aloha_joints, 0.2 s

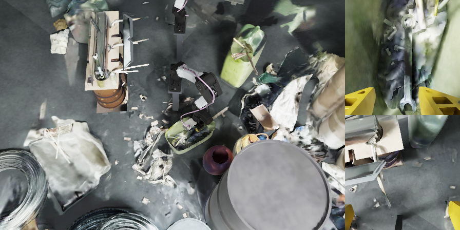R joints -13 77 98 -82 -7 -10, 279 -275 718, 50 0 -87, -1 -100 -1, 94. L joints 131 149 40 25 12 83, -139 445 174, 9 22 -97, 73 -68 -9, 44. Camera -50 1163 1759, 3 -45 -89, -100 -7 0
[2.278, 2.601, 0.706, 0.441, 0.216, 1.452, 0.47, -0.229, 1.344, 1.718, -1.438, -0.118, -0.179, 1.00]

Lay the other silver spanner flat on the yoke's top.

[2.291, 2.696, 0.728, 0.499, 0.217, 1.461, 0.47, -0.229, 1.344, 1.718, -1.438, -0.118, -0.179, 1.00]
